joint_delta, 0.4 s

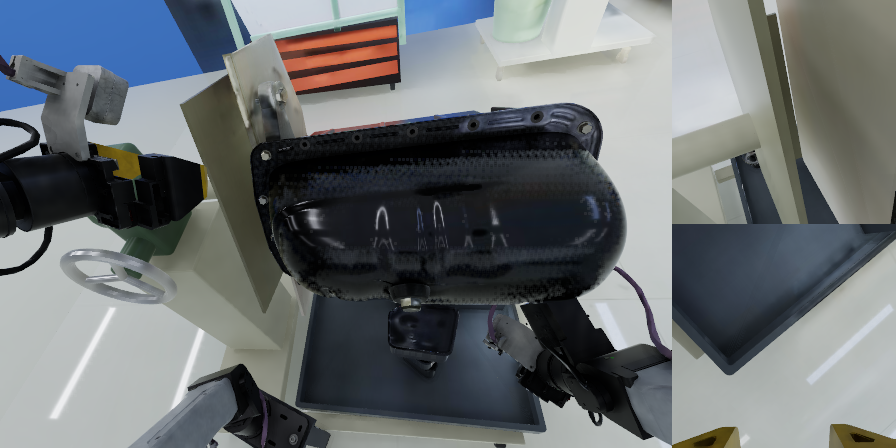R joints 39 102 45 -15 7 -36, 272 -116 402, 31 10 -94, 92 -28 28, 29. L joints 40 57 102 -85 32 24, 188 352 842, 84 1 -54, 1 -100 -1, 94. Camera 45 29 1031, 50 40 -76, 41 -89 -20

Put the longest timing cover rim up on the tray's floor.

R591589552544552477499
